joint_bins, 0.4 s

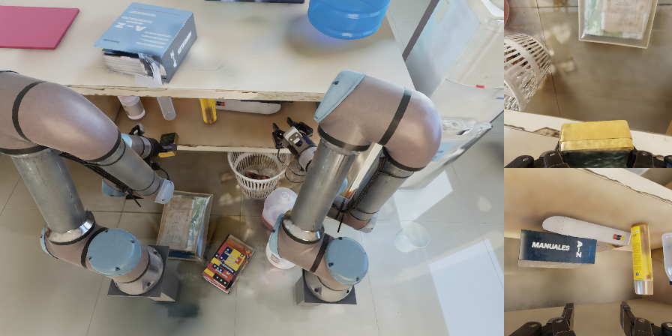R joints 65 -65 158 -256 -39 -12, 460 -146 609, 88 45 -17, -46 89 0, 52. L joints 74 -71 151 -205 -93 -19, 463 297 428, 56 -21 -80, 3 97 -23, 60. Camera -198 -49 1362, 53 0 -85, 3 -100 2

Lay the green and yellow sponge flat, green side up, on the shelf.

128 128 128 128 128 128 150 142 136 105 145 140 149 64
